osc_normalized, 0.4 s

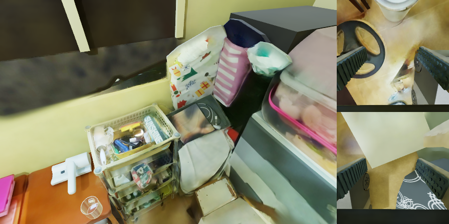R 363 -448 -188, 22 -3 -98, -1 -100 3, 76. L 283 431 -243, 22 0 -98, 1 -100 0, 76. Base. Head 0 42. Camera 378 -2 665, 74 -2 -67, -2 -100 1

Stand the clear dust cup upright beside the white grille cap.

[0.000, 0.000, 0.000, 0.000, 0.000, 0.000, -1.00, 0.000, 0.000, 0.000, 0.000, 0.000, 0.000, -1.00, 0.129, 0.011, -0.027, 0.000, 0.000]
